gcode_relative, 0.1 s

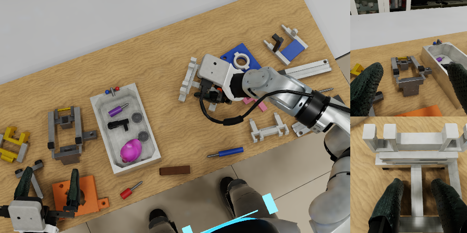R 350 -96 50, 45 53 -72, 75 -66 -1, 32. L 266 245 159, 88 -42 -22, -42 -91 4, 74. Camera 85 78 951, 24 -10 -97, -38 -92 0

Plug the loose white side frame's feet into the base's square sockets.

T1 G91 G1 X0.3 Y-1.2 Z3.3 A0.0 B0.0 C0.0 S31.5
